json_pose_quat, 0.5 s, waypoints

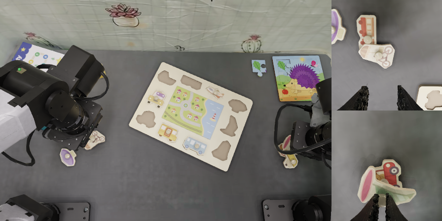R 158 -298 50, -2 0 -100, -32 -95 0, 10. L 196 206 89, -2 1 -100, 89 -45 -2, 31. Camera 82 33 627, 29 -2 -96, -1 -100 1
{"right": {"position": [0.158, -0.298, 0.050], "rotation": [0.000, -0.987, 0.163, 0.010], "gripper": 0.010}, "left": {"position": [0.196, 0.206, 0.089], "rotation": [0.009, -0.850, -0.526, 0.008], "gripper": 0.031}}

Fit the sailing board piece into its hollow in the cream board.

{"right": {"position": [0.182, -0.264, 0.059], "rotation": [-0.002, -0.998, -0.068, 0.001], "gripper": 0.000}, "left": {"position": [0.187, 0.218, 0.069], "rotation": [-0.001, -0.798, -0.602, 0.001], "gripper": 0.032}}
